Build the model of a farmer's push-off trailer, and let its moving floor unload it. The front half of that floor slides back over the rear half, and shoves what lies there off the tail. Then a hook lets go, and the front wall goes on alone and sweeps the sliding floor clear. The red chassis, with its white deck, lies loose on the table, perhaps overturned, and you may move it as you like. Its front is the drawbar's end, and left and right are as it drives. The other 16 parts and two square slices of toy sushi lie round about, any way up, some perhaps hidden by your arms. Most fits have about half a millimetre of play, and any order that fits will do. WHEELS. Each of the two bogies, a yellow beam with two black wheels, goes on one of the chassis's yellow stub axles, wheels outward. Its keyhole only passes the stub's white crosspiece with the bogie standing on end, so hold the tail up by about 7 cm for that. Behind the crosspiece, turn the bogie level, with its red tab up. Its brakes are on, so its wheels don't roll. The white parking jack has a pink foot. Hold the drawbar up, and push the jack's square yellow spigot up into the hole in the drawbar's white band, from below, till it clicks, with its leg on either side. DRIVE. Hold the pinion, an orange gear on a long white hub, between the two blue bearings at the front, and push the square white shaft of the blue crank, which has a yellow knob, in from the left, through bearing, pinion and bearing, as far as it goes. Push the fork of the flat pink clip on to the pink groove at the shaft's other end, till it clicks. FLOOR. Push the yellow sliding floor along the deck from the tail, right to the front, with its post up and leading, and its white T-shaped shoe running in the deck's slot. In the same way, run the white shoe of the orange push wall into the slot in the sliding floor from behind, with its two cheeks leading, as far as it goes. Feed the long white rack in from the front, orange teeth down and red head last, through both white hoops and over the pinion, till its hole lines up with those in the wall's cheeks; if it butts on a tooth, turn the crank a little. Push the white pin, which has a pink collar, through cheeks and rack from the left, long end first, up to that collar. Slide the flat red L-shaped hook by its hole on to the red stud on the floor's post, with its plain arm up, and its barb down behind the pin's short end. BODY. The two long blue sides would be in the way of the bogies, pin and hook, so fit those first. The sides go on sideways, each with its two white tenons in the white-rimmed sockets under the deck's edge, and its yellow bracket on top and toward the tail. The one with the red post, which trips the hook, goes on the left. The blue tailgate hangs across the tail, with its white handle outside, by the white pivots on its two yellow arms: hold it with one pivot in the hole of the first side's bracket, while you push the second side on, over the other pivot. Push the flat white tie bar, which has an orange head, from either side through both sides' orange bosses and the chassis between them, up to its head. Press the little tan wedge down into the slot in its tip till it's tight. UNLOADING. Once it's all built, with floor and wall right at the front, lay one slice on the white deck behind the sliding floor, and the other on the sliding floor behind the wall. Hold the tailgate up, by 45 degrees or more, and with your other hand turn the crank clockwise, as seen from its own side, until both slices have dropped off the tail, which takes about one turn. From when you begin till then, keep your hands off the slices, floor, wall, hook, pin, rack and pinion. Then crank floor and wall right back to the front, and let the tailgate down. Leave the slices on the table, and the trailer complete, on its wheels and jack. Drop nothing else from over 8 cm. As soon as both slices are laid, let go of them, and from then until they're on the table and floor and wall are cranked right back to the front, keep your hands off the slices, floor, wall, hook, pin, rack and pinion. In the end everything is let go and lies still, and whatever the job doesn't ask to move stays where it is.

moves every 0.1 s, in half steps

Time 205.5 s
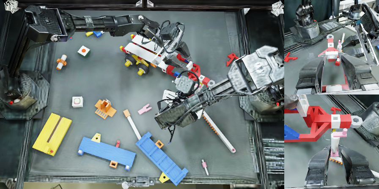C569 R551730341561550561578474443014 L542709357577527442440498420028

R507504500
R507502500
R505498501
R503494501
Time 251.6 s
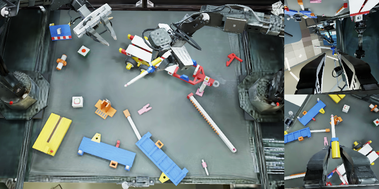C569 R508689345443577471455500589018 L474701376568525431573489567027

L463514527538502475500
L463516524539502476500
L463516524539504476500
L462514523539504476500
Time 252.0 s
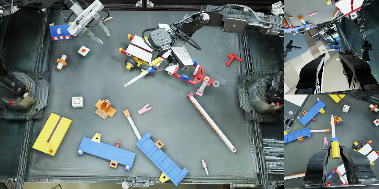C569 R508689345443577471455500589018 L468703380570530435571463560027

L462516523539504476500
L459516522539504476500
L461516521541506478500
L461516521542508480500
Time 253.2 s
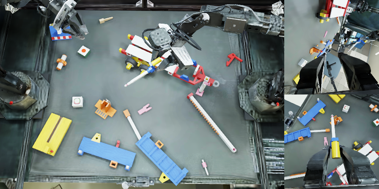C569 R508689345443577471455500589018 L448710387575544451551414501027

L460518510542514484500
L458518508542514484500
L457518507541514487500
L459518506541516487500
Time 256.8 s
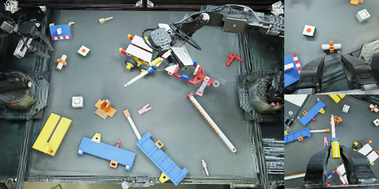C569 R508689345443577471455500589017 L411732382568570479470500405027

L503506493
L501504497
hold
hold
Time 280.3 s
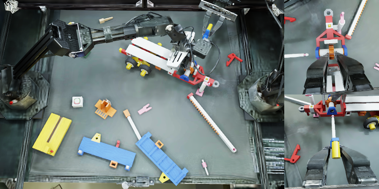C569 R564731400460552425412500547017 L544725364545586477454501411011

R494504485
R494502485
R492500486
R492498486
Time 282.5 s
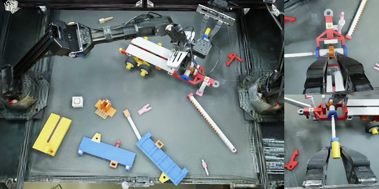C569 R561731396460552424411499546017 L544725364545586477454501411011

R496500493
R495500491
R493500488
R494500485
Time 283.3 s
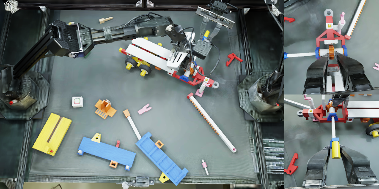C569 R560731393459552425412499547017 L544725363545586476453500412011

R486502480
R500500500500500500490 L501500506
R500500500 L502502508
L502500511
L501500506
L501500506
R501502497497502499490 L501500506
R500504496497504499490 L501500506
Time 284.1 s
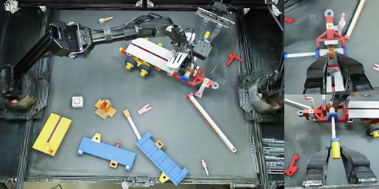C569 R560731392459552425412499547017 L544725362545586476453500412011

R499502494 L501500506
R497502495 L500500504
R495500496 L500500504
R491500493 L501498506
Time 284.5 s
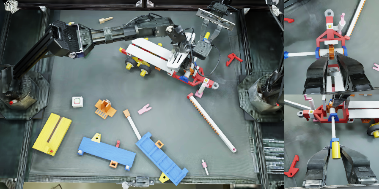C569 R560731391459552425412499548017 L544725362545586476453500412011

R490500492 L500500504
R491500489 L500500504
R492500486
R493500488 L500502496
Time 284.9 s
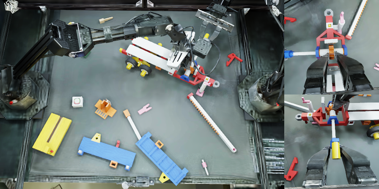C569 R559731390458552426413499548017 L544725364545586477454501411011

R492500486 L500502496
R490500483 L500500496
R489502481 L500500496
R489500481 L500502496
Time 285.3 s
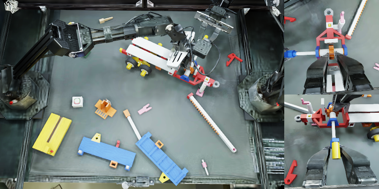C569 R558731388458552426413498548017 L544725364545586477454500411011

R490500483
R490500483
R489500481
R487502482
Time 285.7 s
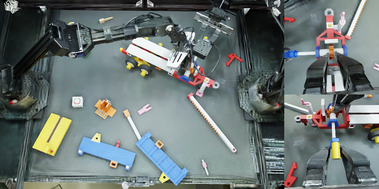C569 R558731386458552426413498549017 L544725363545586477453500412011

R487502482
R488500484
R488502484
R488502484
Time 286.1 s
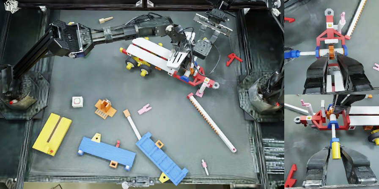C569 R557731385458553426413498549017 L544725363545586477453500412011

R488502484
R489502486
R490500487
R491502489
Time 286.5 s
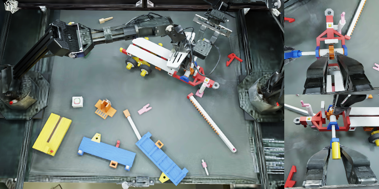C569 R556731384458553426413498549017 L544725363545586477453500412011

R492502491
R493502492
R493502492
R494500494
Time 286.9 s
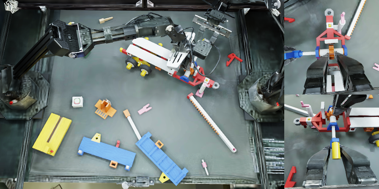C569 R556731383458552426412498548017 L544725363545586476453500412011

R495502496
R495502496
R495502496
R495502496
R495500496 L501500502500500500514
R495502496 L501500502500500500510
L498502501501500502507
R502502503 L497504495
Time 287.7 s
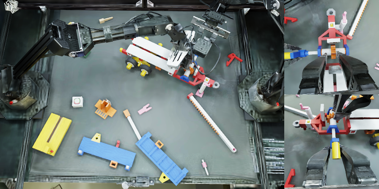C569 R555731382459552425412499548017 L545725364546586478454501411021

R504502507 L498502489
R506500506 L498502492
R505502504 L499502491
R505500504 L499504494
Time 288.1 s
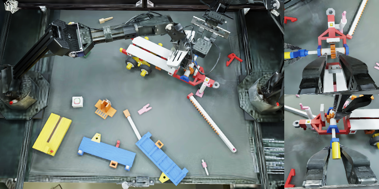C569 R555731382459552425412499548017 L544725364545586478454501411021

R503500505 L500502493
L500504496
L501502495
L500504496
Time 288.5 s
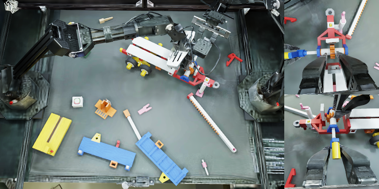C569 R555731382458552425412499548017 L544725364545586477453501412021

hold
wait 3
L495496503
L491486505
L484472508
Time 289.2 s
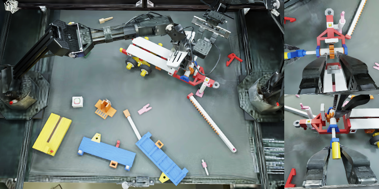C569 R555731382459552425412499548017 L544725364544587477453501412021

L478458513
L469442523498502497505
L463436536496504493505
L451440555494506490500
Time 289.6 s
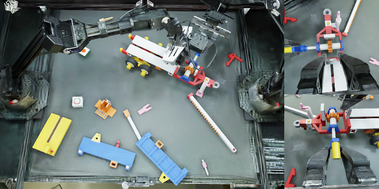C569 R555731382459552425412499548017 L540718366545586474451500413025

L445444563491510489500
L459456548495506491500
L452466548492506491500
L444472543489512490500
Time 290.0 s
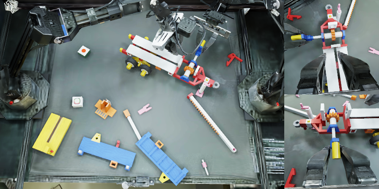C569 R555731383459552425412499548017 L532713374548582468445499416025

L444468543488512488500
L437474554487508487500
L431480553486508485500
L427484553485510483500
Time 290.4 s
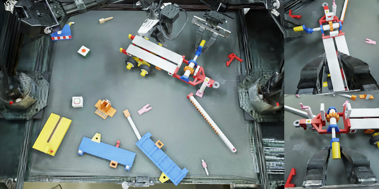C569 R555731383459552425412499548017 L522710382551575459439498421025

L449486535490506487500
L448496533487502487500
L440500531485504483500
L430506539483504480500
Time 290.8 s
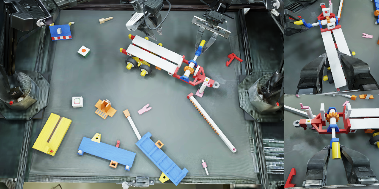C569 R555731383459552425412499548017 L514711388556567452436499423025

L445500537487500487500
L445506533486498485500
L441510526483498480500
L431518532481498476500
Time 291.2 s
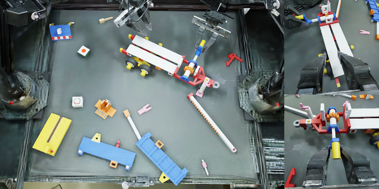C569 R555731383459552425412499548017 L505714394563557447435500424025

L448510531486494485500
L449514528485492483500
L443524522485490479500
L438528525484488477500
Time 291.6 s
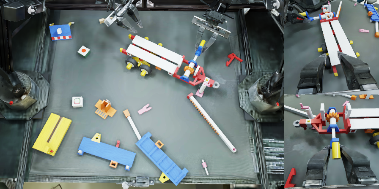C569 R555731383459552425412499548017 L496717400571546446438502421025

L432534534482482478500
L436536529482482478500
L442538520482484481500
L454544513483484487500
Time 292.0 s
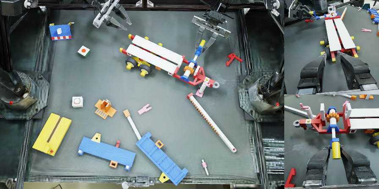C569 R555731383459552425412499548017 L487722406581532451447505415025

L466542506485486490500
L473540502486490492500
L477536500487492494500
L482524497491494496500
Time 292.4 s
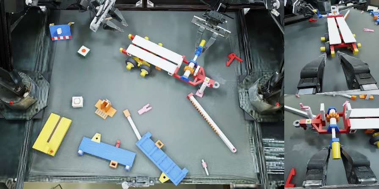C569 R555731383459552425412499548017 L483726407585526454452503412025

L490522494493496500500
L497522490496498500500
L500526488
L502526487493500500500
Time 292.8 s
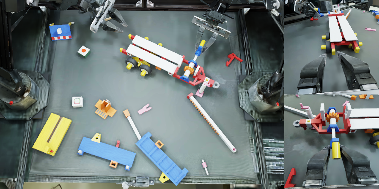C569 R555731383459552425412499548017 L483728408586526456453504412025

L504526484493500500500
L502522485
L499514487
L496512489
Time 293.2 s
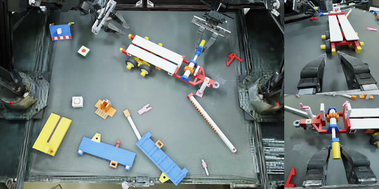C569 R555731383459552425412499548017 L485730407586526456454503411025

L496512489
L495512487
L494512490
L496508493
L497506495
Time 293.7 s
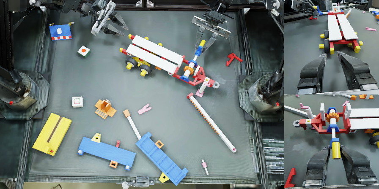C569 R555731383459552425412499548017 L484731406586525456454502411025

L498502497
hold
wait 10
L505502497
L510504497
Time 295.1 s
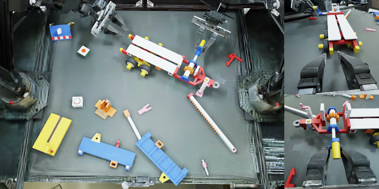C569 R555731383459552425412499548017 L484731405586525455454501411025

L511504496501500502500
L514508496
L516508495499500503500
L514506496
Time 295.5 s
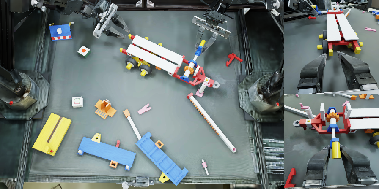C569 R555731383459552425412499548017 L486733404585525455453500412025

L514506496
L516504500
L516502500
L516502500
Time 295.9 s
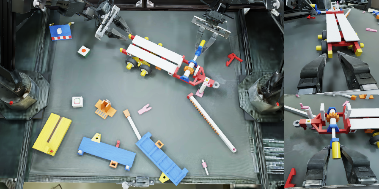C569 R555731383459552425412499548017 L488734402585525455453500412025

L518502499
L517500501
L517500501
L517500501
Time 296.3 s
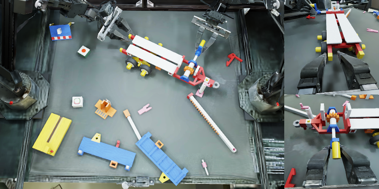C569 R555731383459552425412499548017 L490734401585526455453499412025

L517500501
L514498503
L509498507
L504498507
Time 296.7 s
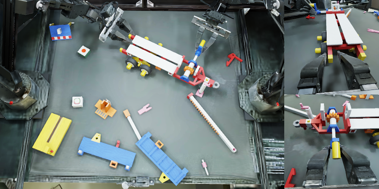C569 R555731383459552425412499548017 L491735401585526454453499412025

L505496509
L505496509
L504498507
hold
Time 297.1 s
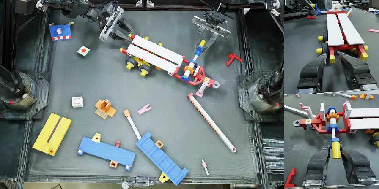C569 R555731383459552425412499548017 L492735401586526455453500412025

hold
hold
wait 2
L500500500501500502474
L500498500501500502474
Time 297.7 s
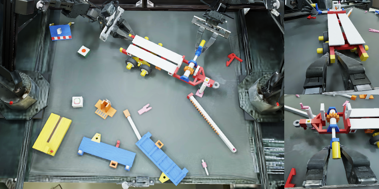C569 R555731383459552425412499548017 L492735402586526455454500411011

L499500498500500500487
L499498498500500500490
L500500500500500500490
L499498498500500500490
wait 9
R501500497504500502490
R499498498509500507490
R499498494508500505490
